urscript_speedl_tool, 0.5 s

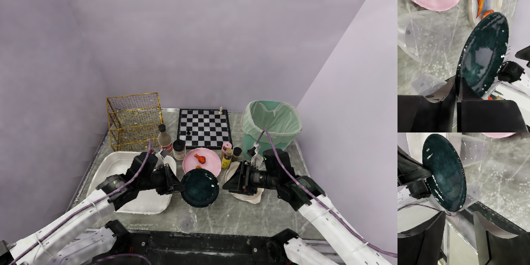R 130 606 243, -72 60 34, 66 75 5, 39. L -49 642 252, 70 62 37, 67 -74 -2, 5. Camera 809, 2 77 63, 100 -3 0

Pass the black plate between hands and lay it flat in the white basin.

speedl(in_tool([-0.020, -0.024, 0.035, -0.10, -0.26, -0.43]), a=5) # right
rq_move(137) # right
speedl(in_tool([0.067, -0.094, -0.075, -0.01, -0.02, -0.03]), a=5) # left
rq_move(255) # left
